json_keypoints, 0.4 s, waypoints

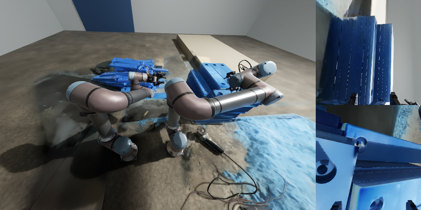R 372 -663 443, 61 -16 -78, 79 14 59, 87. L 503 -139 400, 17 -95 -26, 5 -26 97, 48. Camera -203 5 893, 63 -9 -77, -9 -99 4
{"right": {"points": [299.2, -644.1, 536.4, 330.0, -670.7, 411.5, 414.8, -656.1, 475.1]}, "left": {"points": [482.9, -25.3, 431.4, 504.9, -148.1, 432.8, 501.8, -130.7, 367.4]}}

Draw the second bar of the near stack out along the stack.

{"right": {"points": [299.5, -821.1, 551.3, 303.6, -875.6, 431.8, 399.7, -848.2, 470.6]}, "left": {"points": [482.8, -25.2, 431.7, 504.7, -148.0, 433.5, 501.7, -130.6, 367.6]}}
